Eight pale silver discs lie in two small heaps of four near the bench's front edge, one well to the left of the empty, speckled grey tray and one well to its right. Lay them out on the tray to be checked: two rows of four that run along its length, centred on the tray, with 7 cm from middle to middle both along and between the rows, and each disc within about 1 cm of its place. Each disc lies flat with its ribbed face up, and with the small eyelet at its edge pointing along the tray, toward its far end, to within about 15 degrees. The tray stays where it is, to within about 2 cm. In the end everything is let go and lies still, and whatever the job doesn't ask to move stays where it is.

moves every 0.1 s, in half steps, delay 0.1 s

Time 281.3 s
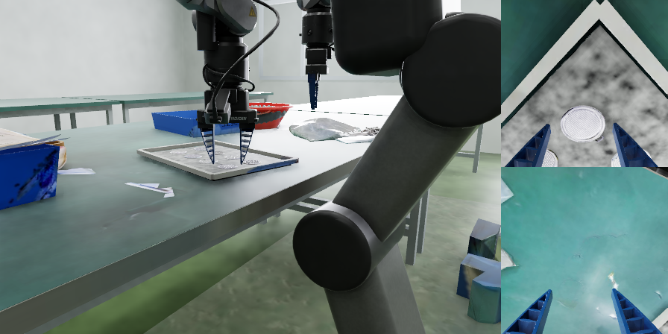C513 R543522511500600500476500403055e595413528 L488544444501600500400501507055e457443394

L493454517
L489440528
L487432536
L484424544
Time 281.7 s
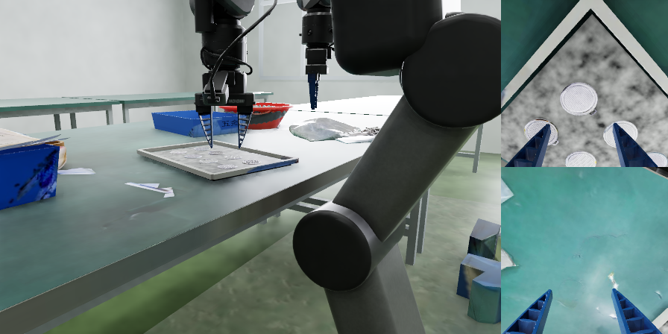C513 R543522511500600500476500403055e595413528 L487536447501600499400501507055e456438395

L482420545
L482430540
L484440535
L488460521e502460517
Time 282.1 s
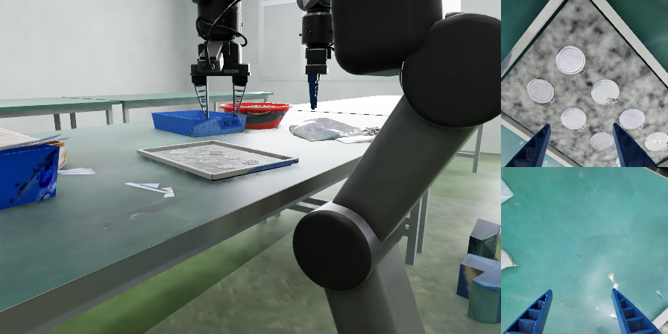C513 R543522511500600500476500403055e595413528 L484521455501600500400501507055e455430398

L492472515e503462514
L494488505
L497494504
hold
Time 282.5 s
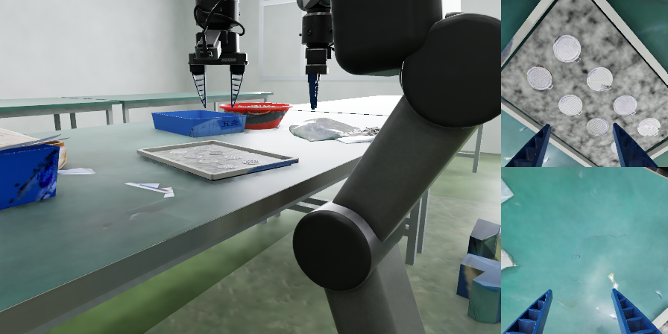C513 R543522511500600500476500403055e595413528 L483517457501600500400501507055e455425400

hold
hold
hold
hold
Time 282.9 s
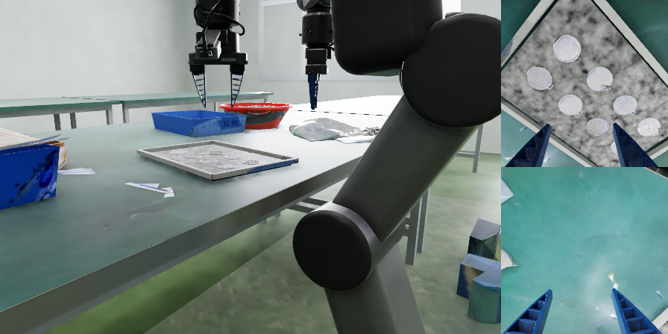C513 R543522511500600500476500403055e595413528 L483517457501600500400501507055e455425400

hold
hold
hold
hold
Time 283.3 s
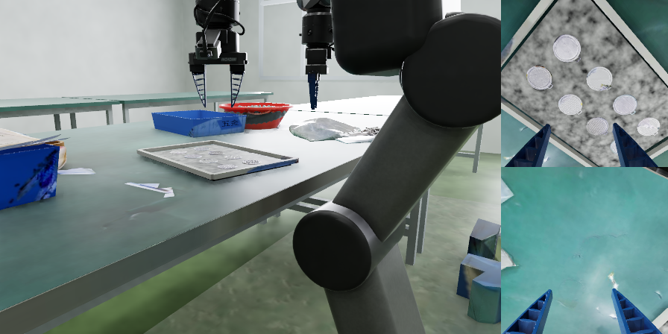C513 R543522511500600500476500403055e595413528 L483517457501600500400501507055e456425400

hold
hold
hold
hold
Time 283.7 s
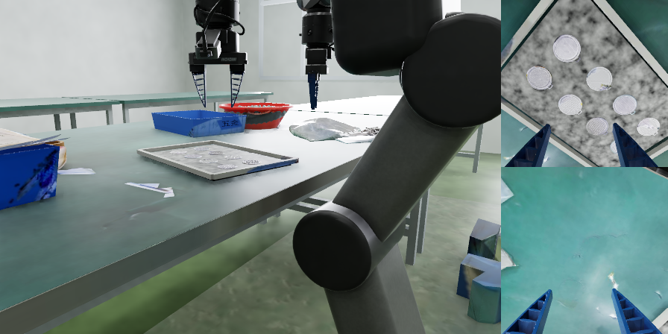C513 R543522511500600500476500403055e595413528 L483517457501600500400501507055e456425400

done
